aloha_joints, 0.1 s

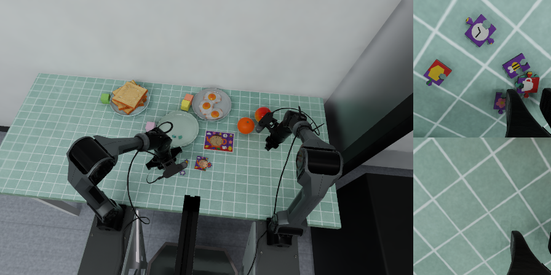R joints -1 105 -62 9 46 -60, 343 -279 38, 9 12 -99, 81 -59 0, 29. L joints -38 97 -46 1 44 105, 207 140 20, 0 0 -100, -60 80 0, 24. Camera -153 -37 979, 46 3 -89, 9 -100 2
[-0.660, 1.699, -0.811, 0.009, 0.764, 1.840, 0.24, -0.011, 1.841, -1.077, 0.149, 0.807, -1.051, 0.29]

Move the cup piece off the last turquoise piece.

[-0.674, 1.707, -0.795, 0.014, 0.743, 1.828, 0.24, -0.011, 1.841, -1.077, 0.149, 0.807, -1.051, 0.30]
